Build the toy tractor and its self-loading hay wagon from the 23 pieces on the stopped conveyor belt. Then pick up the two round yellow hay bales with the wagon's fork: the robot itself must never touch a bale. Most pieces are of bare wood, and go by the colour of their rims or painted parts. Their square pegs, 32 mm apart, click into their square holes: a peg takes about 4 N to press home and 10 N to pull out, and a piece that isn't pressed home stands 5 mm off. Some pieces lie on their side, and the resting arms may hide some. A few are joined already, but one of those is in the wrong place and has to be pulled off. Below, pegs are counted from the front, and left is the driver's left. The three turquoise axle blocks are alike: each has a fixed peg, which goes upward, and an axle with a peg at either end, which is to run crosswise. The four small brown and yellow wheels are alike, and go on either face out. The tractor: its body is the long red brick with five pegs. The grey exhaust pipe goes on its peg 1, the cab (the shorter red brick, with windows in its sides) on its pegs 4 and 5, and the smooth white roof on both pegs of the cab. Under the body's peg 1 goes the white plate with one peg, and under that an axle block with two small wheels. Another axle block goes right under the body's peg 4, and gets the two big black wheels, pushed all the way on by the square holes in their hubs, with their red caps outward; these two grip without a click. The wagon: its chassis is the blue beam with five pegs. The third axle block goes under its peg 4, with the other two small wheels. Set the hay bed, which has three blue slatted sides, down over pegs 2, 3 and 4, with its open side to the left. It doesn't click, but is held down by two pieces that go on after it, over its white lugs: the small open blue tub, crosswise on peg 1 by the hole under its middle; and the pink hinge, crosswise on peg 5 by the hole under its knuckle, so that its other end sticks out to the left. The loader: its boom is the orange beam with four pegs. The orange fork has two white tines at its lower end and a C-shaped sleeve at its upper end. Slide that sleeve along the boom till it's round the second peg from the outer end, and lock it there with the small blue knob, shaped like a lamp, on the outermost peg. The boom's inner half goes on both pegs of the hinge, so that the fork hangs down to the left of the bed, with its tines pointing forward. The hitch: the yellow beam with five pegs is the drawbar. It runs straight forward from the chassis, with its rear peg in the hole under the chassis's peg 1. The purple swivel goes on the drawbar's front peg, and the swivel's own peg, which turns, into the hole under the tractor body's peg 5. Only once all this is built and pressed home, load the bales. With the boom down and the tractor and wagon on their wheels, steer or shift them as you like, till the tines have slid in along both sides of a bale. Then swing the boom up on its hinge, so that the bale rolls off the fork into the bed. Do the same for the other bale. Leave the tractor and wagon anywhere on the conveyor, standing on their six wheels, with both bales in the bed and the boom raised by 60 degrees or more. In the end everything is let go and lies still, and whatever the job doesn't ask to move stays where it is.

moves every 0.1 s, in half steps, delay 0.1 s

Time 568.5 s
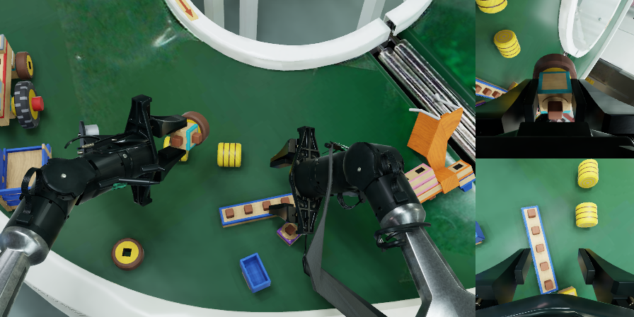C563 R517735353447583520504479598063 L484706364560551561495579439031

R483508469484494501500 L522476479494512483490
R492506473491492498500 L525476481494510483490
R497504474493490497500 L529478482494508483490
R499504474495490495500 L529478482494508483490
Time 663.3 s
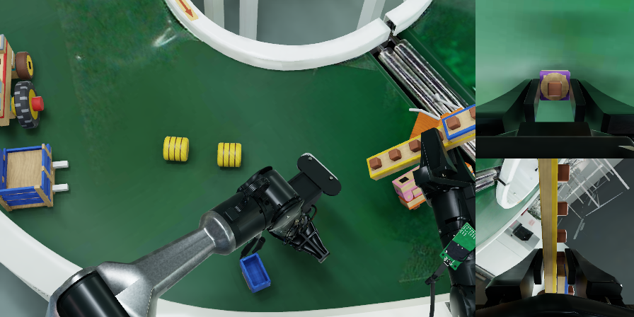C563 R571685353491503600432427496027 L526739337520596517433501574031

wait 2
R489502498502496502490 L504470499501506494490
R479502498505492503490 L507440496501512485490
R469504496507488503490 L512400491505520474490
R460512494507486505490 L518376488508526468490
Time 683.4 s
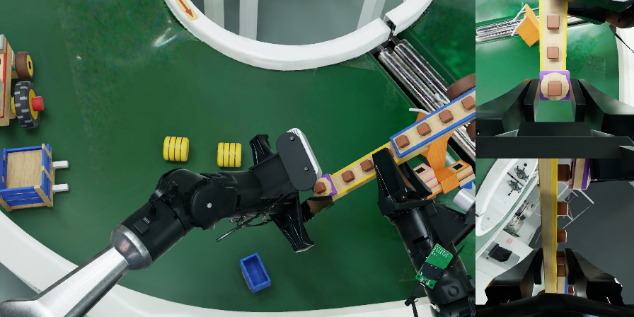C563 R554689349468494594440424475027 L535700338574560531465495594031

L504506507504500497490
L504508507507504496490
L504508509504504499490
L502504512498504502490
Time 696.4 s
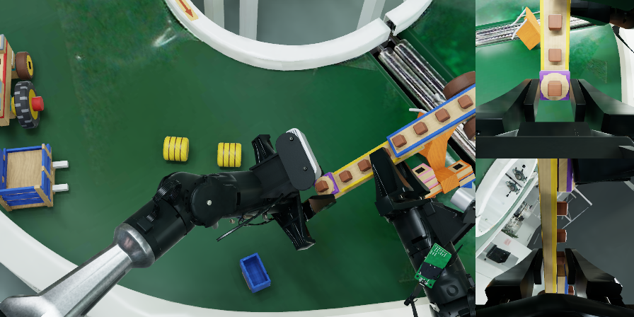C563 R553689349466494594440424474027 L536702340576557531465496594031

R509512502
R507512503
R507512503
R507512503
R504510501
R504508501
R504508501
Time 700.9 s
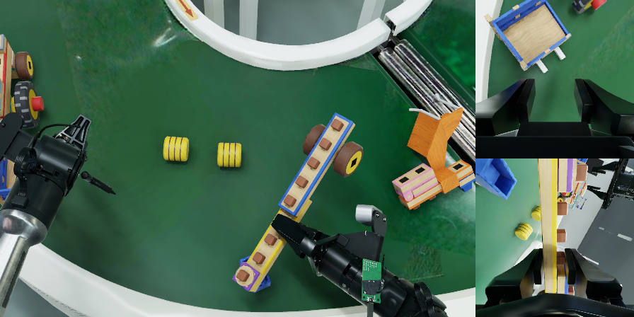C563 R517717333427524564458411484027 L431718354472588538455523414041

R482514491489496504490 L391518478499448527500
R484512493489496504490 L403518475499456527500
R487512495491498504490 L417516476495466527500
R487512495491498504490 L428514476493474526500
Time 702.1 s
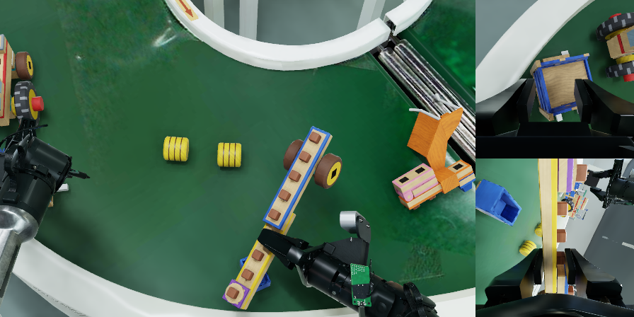C563 R513721328422528557459409488027 L413721350451582529488526404041

R503500505 L487498497496500509500
R503502504 L493498497
hold
hold
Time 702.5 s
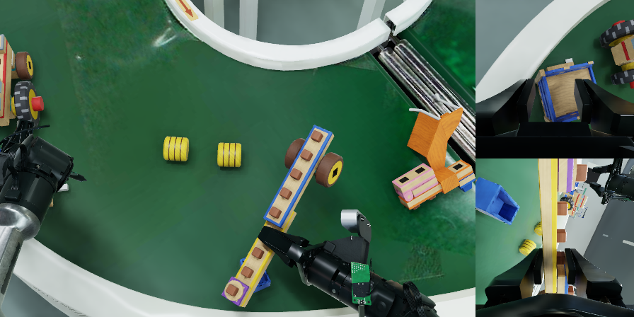C563 R513720329423527557460409489027 L410721350447581527486523404041

hold
hold
L498514500498500498500
L494528499493498497500
L494538499487498495500
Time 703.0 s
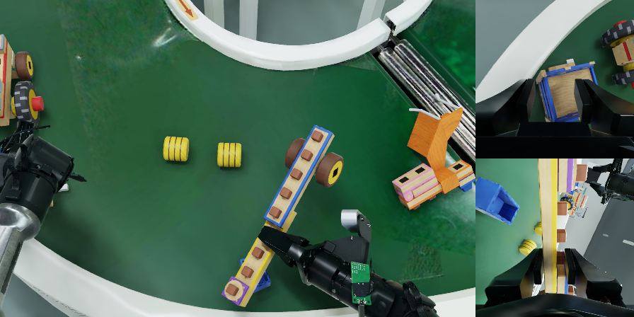C563 R513720329423527557460409490027 L410722349447581526487522403041

L494542501482498491500
L498538500481500490500
L498530500483500489500
L502520500488500492500
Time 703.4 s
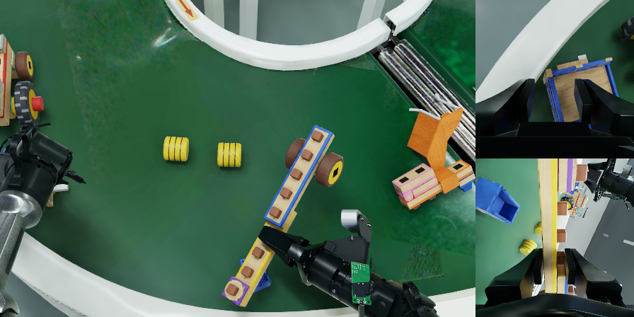C563 R513721329423527558460409490027 L409729349449584517488512402041

L504514501491502496500
L505506503495502497500
L504500501
L504496501
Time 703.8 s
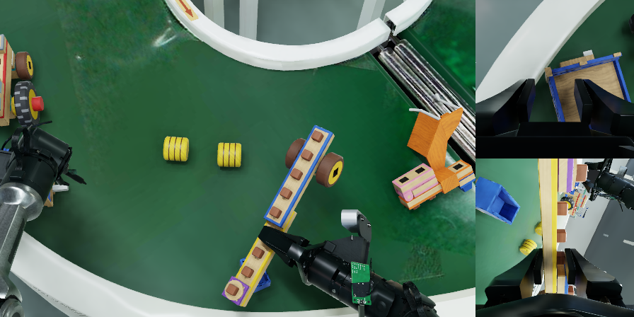C563 R513721329423527558460409490027 L409732349450585513486507401041

L504494501
L504494501
L504494499
L504496499501498496460
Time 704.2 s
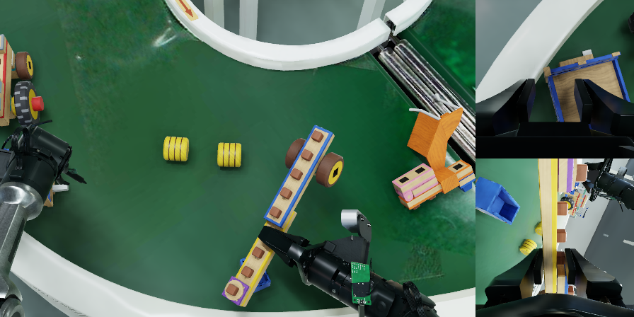C563 R513721329423527558460409490027 L409732349450586513486507401041

L502496500502498498460
L500496500502498498475
L500496500502500500494
hold
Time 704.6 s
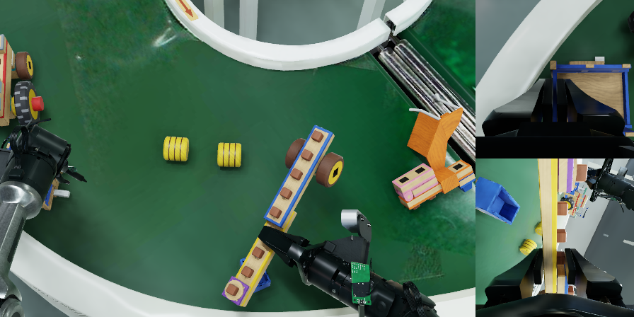C563 R513721329423527558460409490027 L410732349451586513487507401004

hold
hold
L502484498507500503497
L505468495513500503497
L504458499518502507497
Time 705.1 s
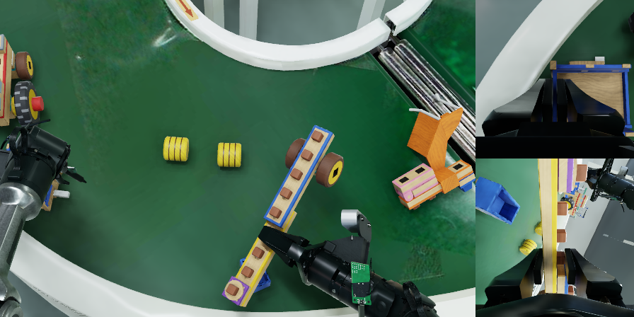C563 R513721329423527558460409490027 L410731349451586514487508401004

L503454504520502508497
L495464507518500507497
L492472510513500505497
L494484511509500504497
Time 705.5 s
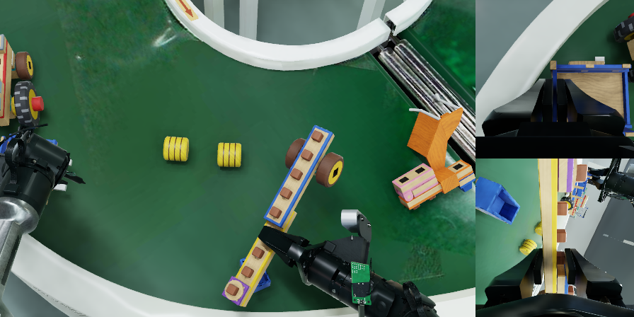C563 R513721329423527558460409490027 L410724348449584521487516402004

L496490511507502503497
L498494511505502503497
L498494511
L498496511
L498496511
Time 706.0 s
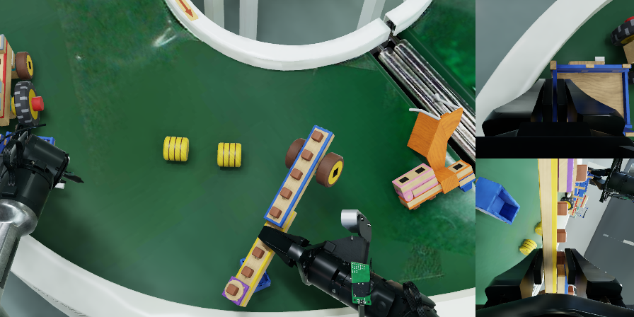C563 R513721329423527558460409490027 L410723348449583522488518402004

L500496510
L502498508
L501500506
L501500506
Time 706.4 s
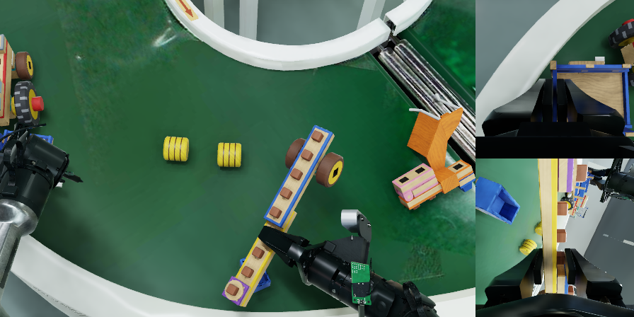C563 R513721329423527558460409490027 L409723348448582523487519403004

hold
hold
hold
R498500498 L522496508497512496497
R493500495498498502490 L542490516492524491497
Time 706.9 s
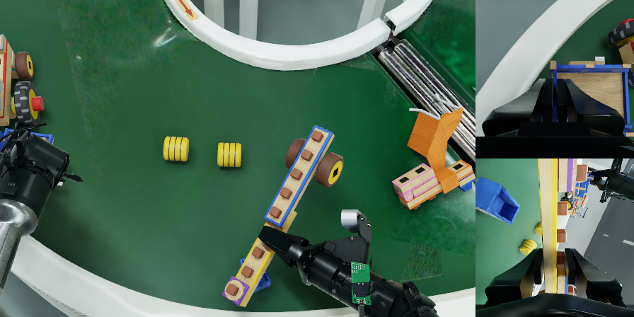C563 R513721329423527558460409490027 L409723349448582523486519403004

R491500494 L566484523489540488497
R488500492 L581480526489550484497
R486500491499496504490 L593478526489558484497
R486500491 L601474524490562484497
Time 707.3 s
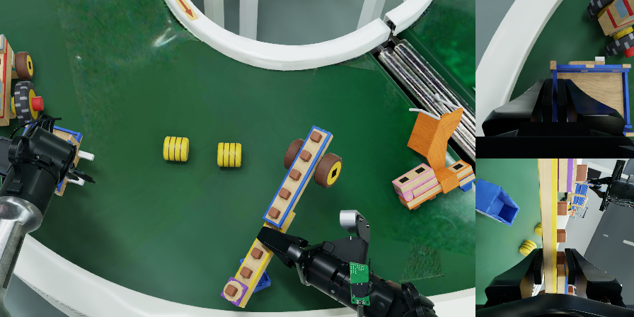C563 R512721329423527557460409490027 L419720353458586529466515407004

R485500489499496504490 L607468523492564483497
R485496487499496506490 L611464522494566483497
R485496485499494506490 L612458518499568484497
R485498485499494506490 L613458515501568484497
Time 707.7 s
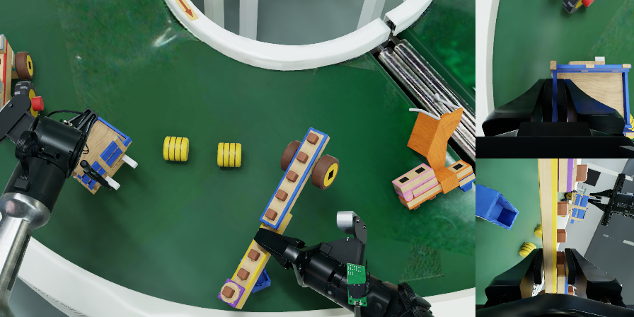C563 R511721328422527557461408490027 L435716357476590536437514424004

R485500485499494504490 L615454513505568483497
R484500483499494504490 L617448513509570482497
R484500483499496506490 L620444510513570483497
R484500483499496506490 L624440507515570483497
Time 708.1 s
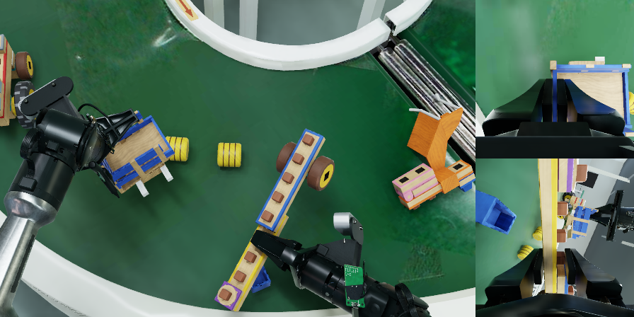C563 R510721327421526556462408490027 L451710359495591541414517452004

R484500483499496506490 L627434502519568482497
R487500484499494506490 L629428500520568479497
R487498484499494504490 L629426494522568479497
R486498482499494504490 L631422489526568478497
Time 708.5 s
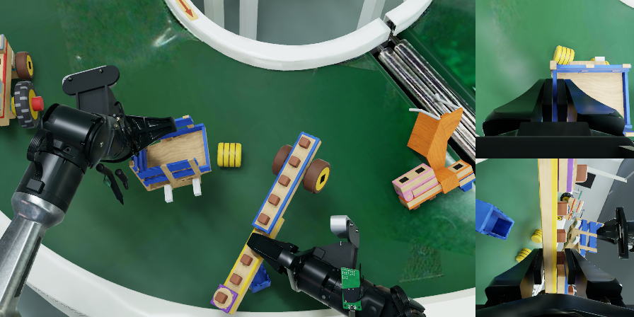C563 R508721327420525555464407490027 L467703359514588544403521489004

R484500483497494505490 L631420483526564478497
R484498481497494507490 L629416482528562476497
R484498483497494507490 L620416479527554474497
R486498482497496507490 L610420477525548474497
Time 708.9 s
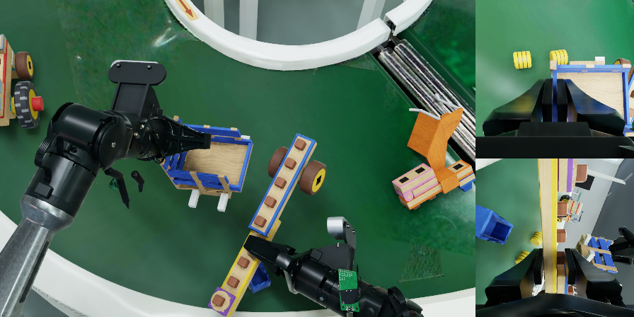C563 R507721326419524554465407489027 L484694356533583544406524526004

R487498484497496507490 L598426478523540475497
R487498484497496507490 L588426480521534473497
R489498486499496506490 L567438488515522474497
R491498486499496504490 L551448498511512475497
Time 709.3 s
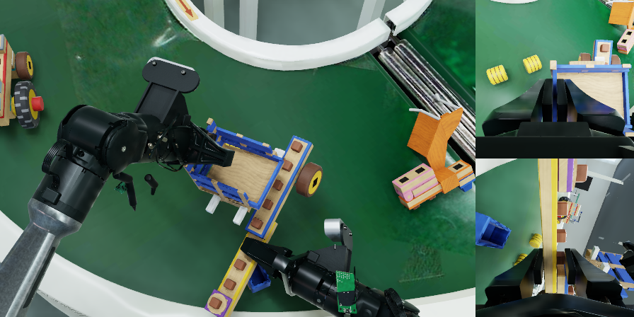C563 R506721325419524553466406490027 L494689352544579542415523547004

R493498487499496504490 L539456502507506476497
R493498487 L535458503505504476497
R494498489 L535458501505502476497
R494498489 L533456501505502476497
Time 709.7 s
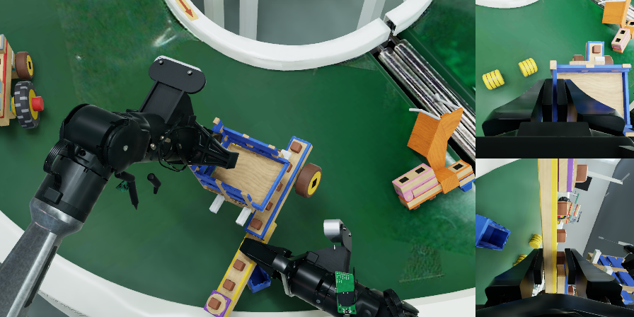C563 R505721324418523553467406490027 L496688352546578541417523550004

R494498491 L529462502506502478497
R496500493 L522470499505502483497
R497500496 L514480499504500489497
L506488499501500494497
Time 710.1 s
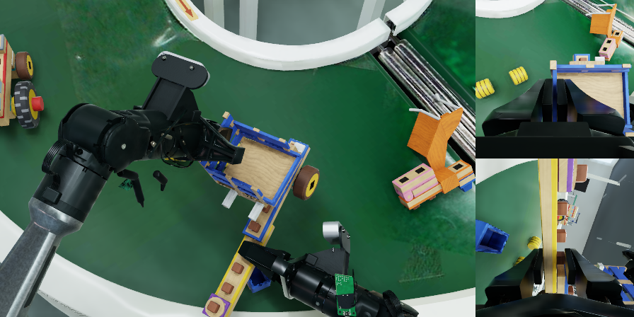C563 R505721323417522552468406490027 L499685353553574542419528552004

L502492498
L500496498
hold
hold
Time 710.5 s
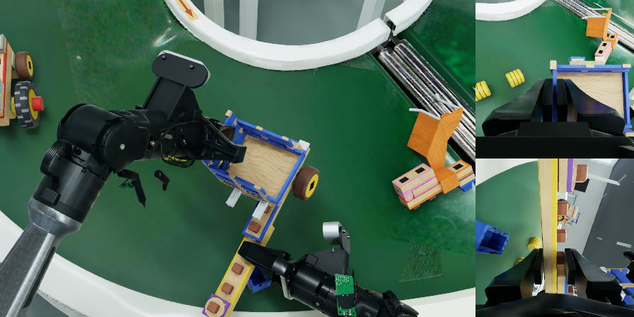C563 R505721323417522552468406490027 L500683352554573543420529552004

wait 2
L502518489509496502497
L502536479517492503497
L504544479519490504497
L507546484517492505497
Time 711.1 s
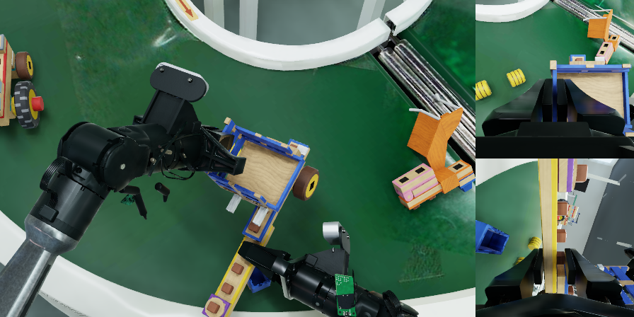C563 R505721323417522552468406490027 L500686350553570547419527551004

L505534497513494503497
L503524505509496502497
L502514508
L502510508
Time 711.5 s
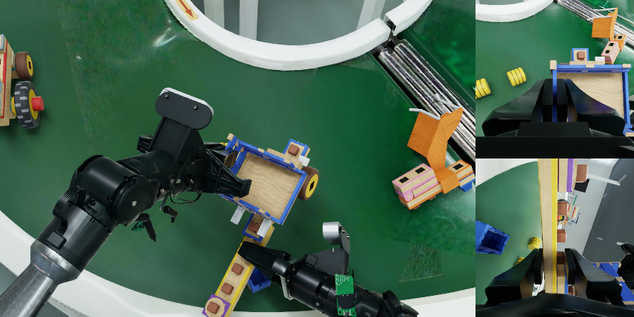C563 R505721323417522552468406490027 L501690348551568552417524551004

L501508506
L499508506
L499510506
L499510506
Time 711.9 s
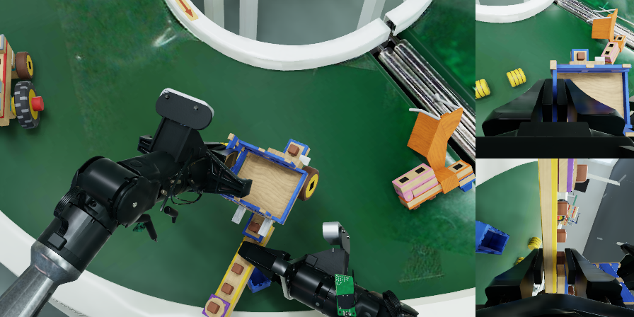C563 R505721323417522552468406490027 L501690348551568553417524551004

L499508506
L501506504
L500504502
L500504502
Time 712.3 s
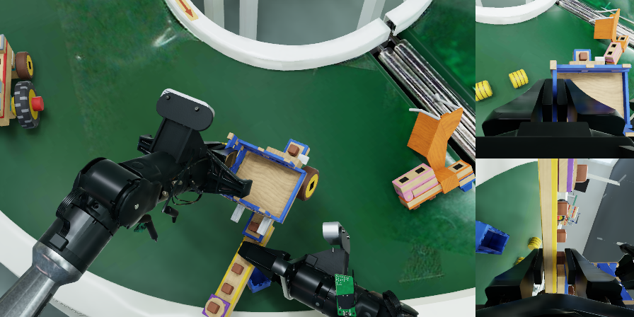C563 R505721323417522552468406490027 L501691348551567554417522551004

L500504502
L500504502
hold
hold
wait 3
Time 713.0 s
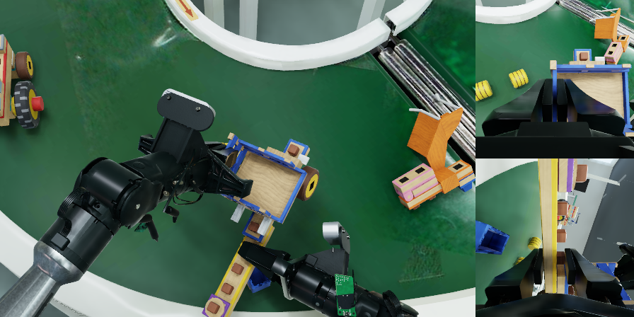C563 R505721323417522552468406490027 L501691348550568554417522551004

hold
L500504502498502500497
L502508502496502499497
L502510502
L504508499
L502506500
L502504502
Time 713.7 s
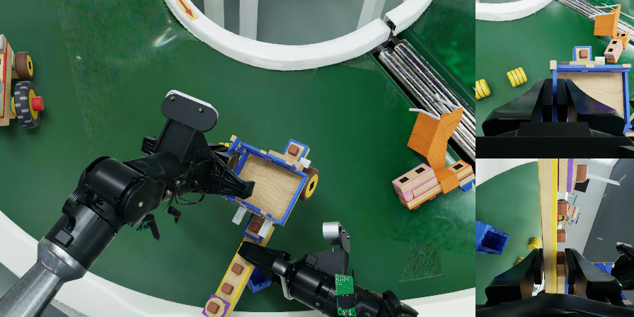C563 R505721323417522552468406490027 L502693348551569552417522551004

L502504500
L500504498500498498497
L500502498
L502500498
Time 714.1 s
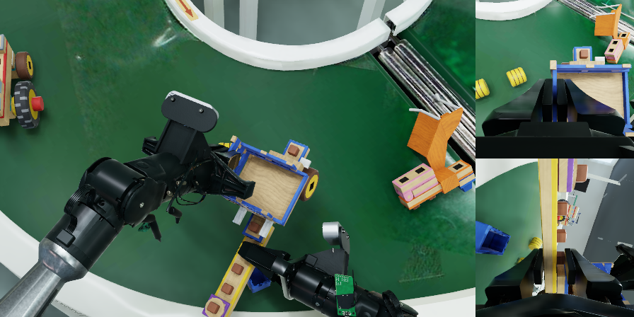C563 R505721323417523552468406491027 L502694349551568552417523551004

L502498502500502500497
L503498504502504500497
L501498504
L499500504
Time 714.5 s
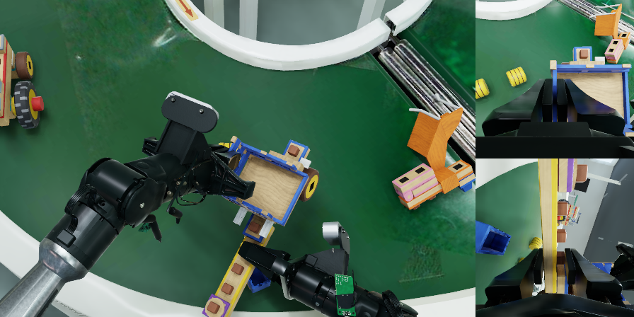C563 R505721323417523552468406491027 L502694349551568552417522551004

L498502500
L498504498498498498497
L500506498
L502506500
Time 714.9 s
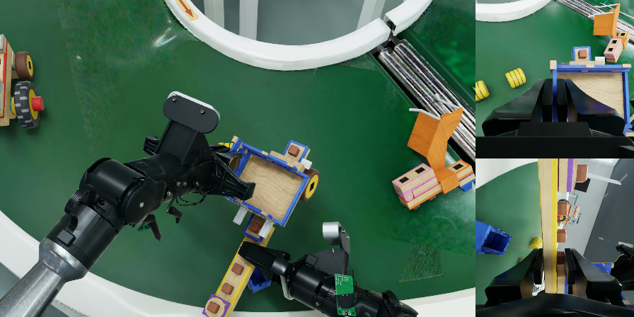C563 R505722323418523552468406491027 L502694349551568552418522552004

L500508502
L502508502
R500496498 L502508502
R500496498 L502508502
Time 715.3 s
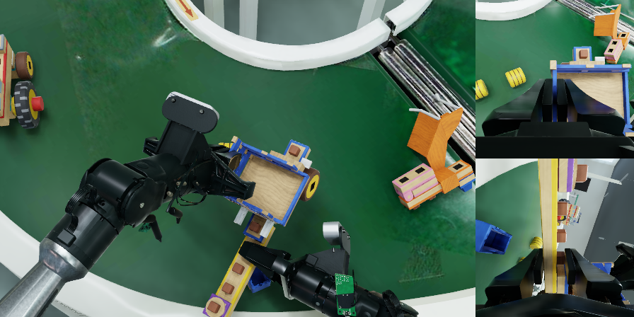C563 R505722323418523552468406491027 L502694349551568552417523551004

R497498496 L500508502
R497498496 L500508502
R497496496 L500508500
L500508500
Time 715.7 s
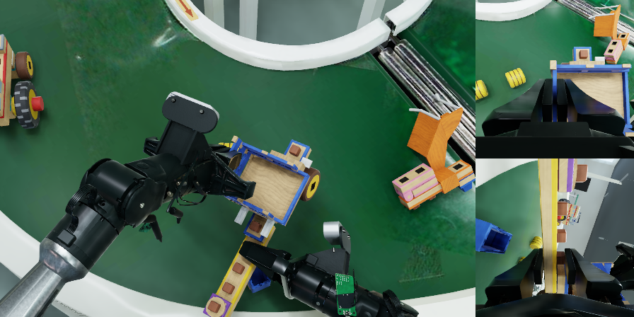C563 R505722324418523552468406491027 L502694349552568553417523551004

L500508500
L500506500
L500504500
R500496500 L500504500
L500504500
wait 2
L498498500
L498494498498500500497
L497494496
L497496495496498501497
L497496496498500500497
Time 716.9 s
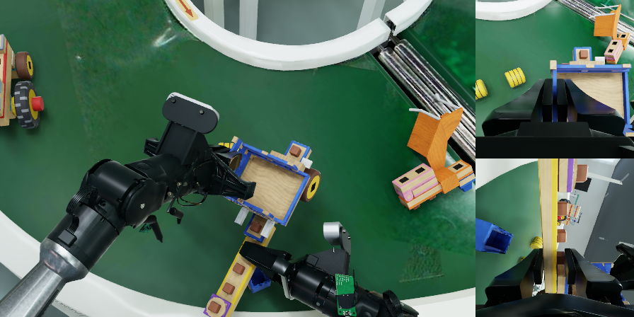C563 R505722323418524552467406491027 L502695349551568552417523551004

L498496498498502500497
R502508502 L498492498
R502506502 L500494498500498500497
R500506502 L502496498
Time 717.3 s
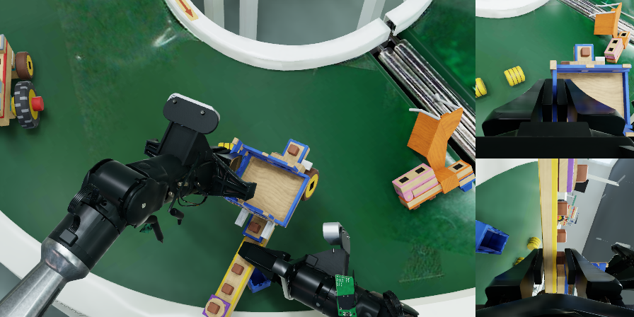C563 R505721323417522552469406489027 L502695349551568552417524551004

R500506502 L500496500500500500497
R502506502 L500498502
R502506502 L500500502
R500504502 L500500502
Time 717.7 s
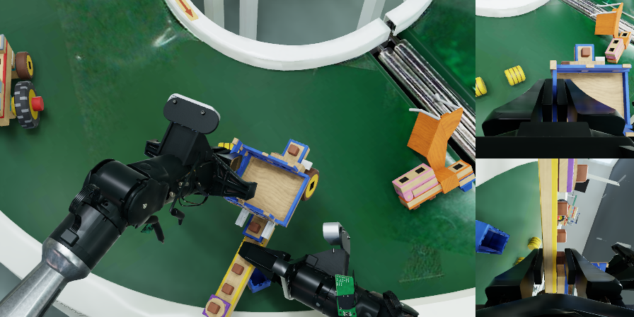C563 R505721323417522552468406490027 L503696349551569552417524550004

L500500502
hold
hold
hold
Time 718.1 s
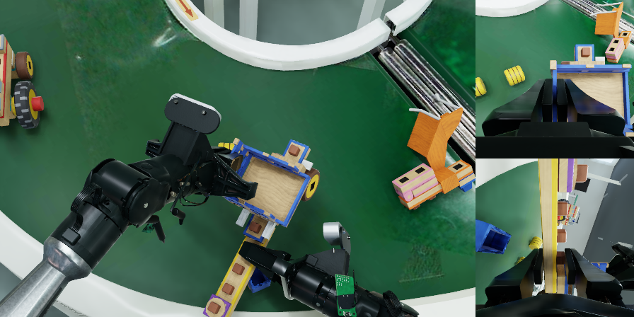C563 R505721323418523552468406490027 L503696349551569552417524550004

hold
L500498500500500498521
L500498500500500498521
L500498498500500498514
R505502503 L499494496
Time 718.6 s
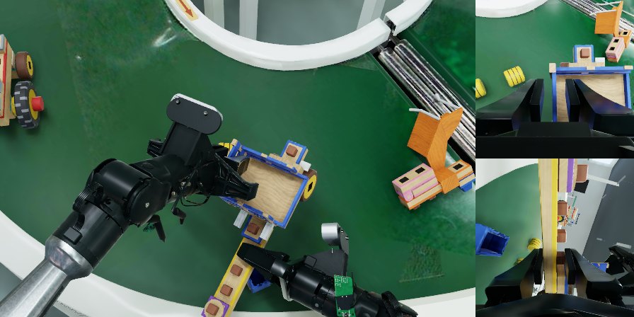C563 R504721323417522551469406490027 L503697349551569551417523551023

R505504503 L499494496
R505504503 L499494496
R505504503 L500494498
R505504503 L487480484
R505504503 L474464471
R510500510500504500490 L490460451497508496500
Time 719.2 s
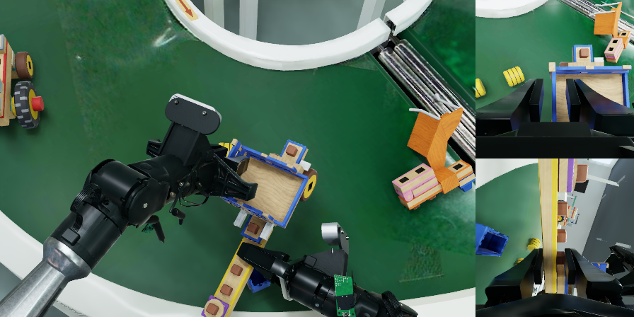C563 R504721323417522551469406490027 L502695348552568552417524551023

R515498515502508500490 L511468436496518493500
R534490536505518503490 L548480417497534486506
R552482553509528504490 L575490397500548482506
R578478570511538506490 L582522393507558486526
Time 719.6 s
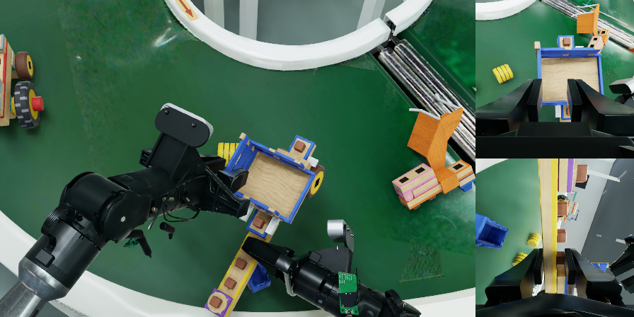C563 R507720326420520556469406490027 L504689338561565546425529559027

R593476577513544505490 L575544401516560489524
R607476574513548503490 L549588431525552501531
R613476571513550501490 L525622452527544511521
R615480560513548501490 L500642471524532519510
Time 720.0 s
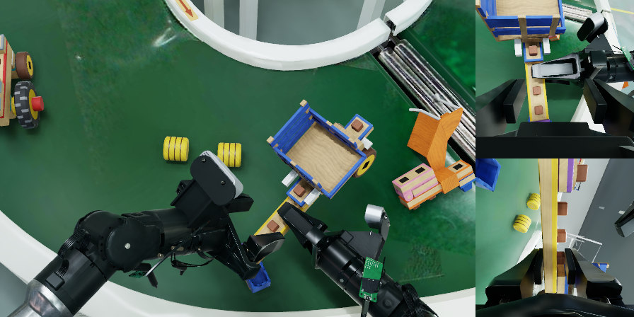C563 R522716339436514575469405491027 L514699324575559530448524582065

R615482552510546500490 L487646478521524522500
R604486538510542498490 L481636479513516524500
R594486528507536496490 L477626476507512523500
R577488519507528496490 L478604474502510520500
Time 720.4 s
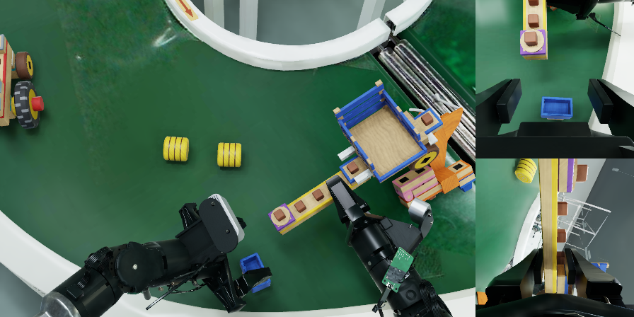C563 R541714349458510590467406495027 L510720322570564531456504590070

R564490513505524497490 L482588473497508517500
R536494505505514497490 L493558475494508511500
R514494497504504497490 L503534475491508506500
R499494494 L509522474490508502500
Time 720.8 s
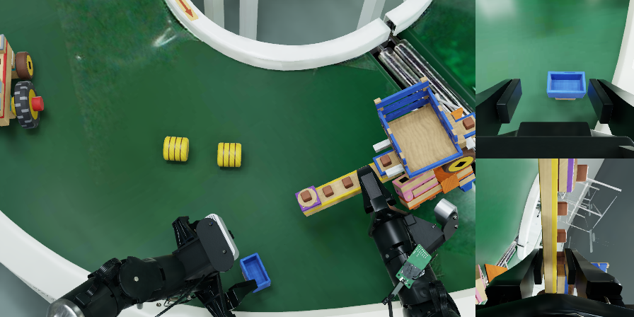C563 R552713352472509596466406499027 L506731321565568534456496590070

R493494493503496495490 L509520474488508500500
R490494492503496495490 L509520474488508500500
R490494492504496497490 L509518474488508500500
R491496494504496497490 L509516476490508502500
